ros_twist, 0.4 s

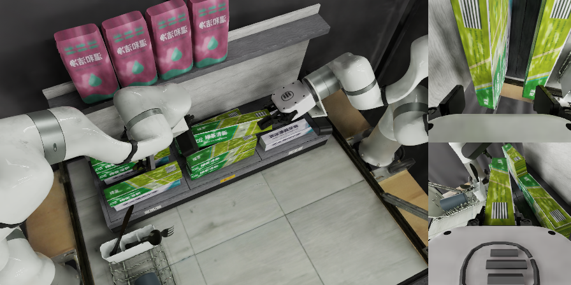R 139 -138 258, 1 92 -40, 92 -16 -36, 35. L 197 226 235, 23 44 -87, -97 -1 -26, 88. Camera -322 210 1070, 47 -21 -86, -40 -92 1

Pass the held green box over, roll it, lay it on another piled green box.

right_twist: {linear: {x: -0.033, y: 0.031, z: 0.014}, angular: {x: -0.01, y: 0.51, z: -0.06}}
right_gripper: {position: 0.025}
left_twist: {linear: {x: -0.051, y: -0.022, z: 0.015}, angular: {x: -0.09, y: -0.32, z: -0.01}}
left_gripper: {position: 0.089}
